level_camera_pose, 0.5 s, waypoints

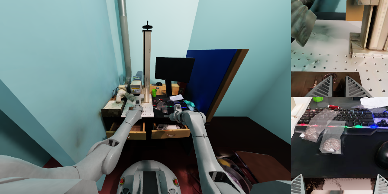R 254 569 619, 0 66 75, 100 2 -1, 119. L -83 574 769, -6 49 87, 100 0 7, 20. Base. Camera 608, 0 49 87, 100 0 0
R563642405500566575600502499119 L479644442494549587600500507020 B500500500

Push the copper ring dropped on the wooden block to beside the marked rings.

L478643442494550586600500507021
